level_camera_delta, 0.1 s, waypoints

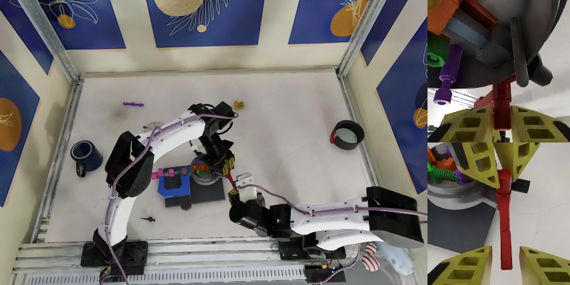R 66 892 346, -34 55 76, 92 2 39, 20. L 35 877 413, 39 86 -32, 62 1 78, 12. Camera 977, -1 86 51, 100 1 0

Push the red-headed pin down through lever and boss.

R499498500500501502501 L500500500500500500513
